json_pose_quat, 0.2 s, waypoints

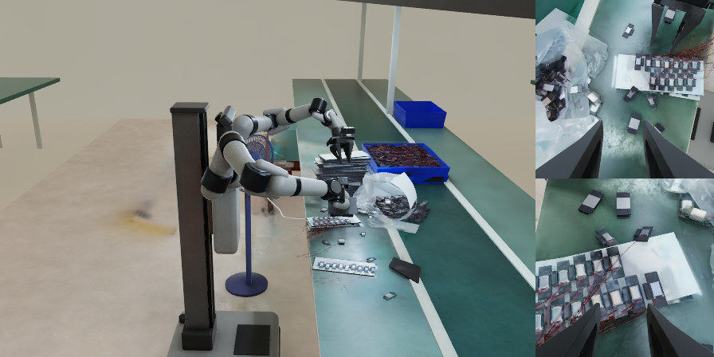R 466 -75 66, 3 74 -68, 100 -4 0, 37. L 494 97 219, 18 -59 -78, -95 -30 0, 33. Base. Camera 245 -1806 834, -3 94 -34, 100 3 0
{"right": {"position": [0.466, -0.075, 0.066], "rotation": [0.279, -0.662, -0.632, -0.289], "gripper": 0.037}, "left": {"position": [0.494, 0.097, 0.219], "rotation": [0.196, 0.761, -0.559, 0.263], "gripper": 0.033}, "base": [0.000, 0.000, 0.000]}

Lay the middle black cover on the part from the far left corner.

{"right": {"position": [0.465, -0.045, 0.065], "rotation": [0.255, -0.670, -0.646, -0.263]}, "left": {"position": [0.497, 0.120, 0.230], "rotation": [0.195, 0.767, -0.543, 0.280], "gripper": 0.034}, "base": [0.000, 0.000, -0.002]}
